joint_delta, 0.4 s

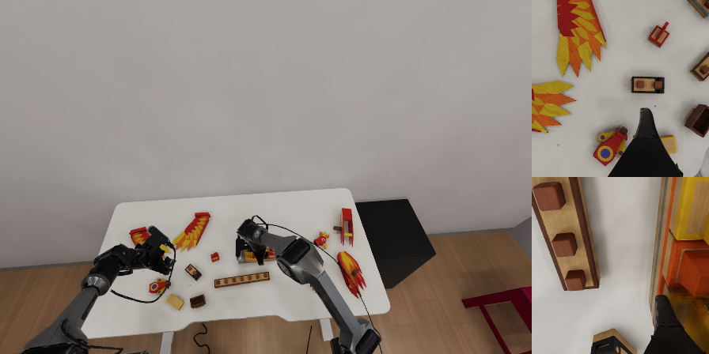R joints 38 141 -101 -14 61 -45, 360 -70 56, 0 -26 -97, 100 0 0, 31. L joints 3 77 -44 -25 42 60, 292 260 245, 34 -27 -90, -65 -76 -2, 47. Camera -61 -56 1073, 63 -4 -77, -8 -100 -1

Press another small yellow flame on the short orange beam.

R501494512499489500469 L500500500500500500501
